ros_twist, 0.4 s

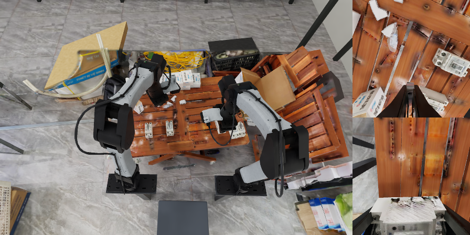R 237 -143 109, -2 13 -99, 98 21 0, 68. L 333 118 125, 8 -13 -99, -87 -50 0, 8. Camera -136 36 883, 46 1 -89, 2 -100 0

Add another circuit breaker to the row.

right_twist: {linear: {x: 0.024, y: 0.102, z: -0.016}, angular: {x: -0.01, y: 0.00, z: -0.02}}
right_gripper: {position: 0.062}
left_twist: {linear: {x: -0.140, y: 0.037, z: 0.000}, angular: {x: 0.00, y: -0.02, z: 0.70}}
left_gripper: {position: 0.002}
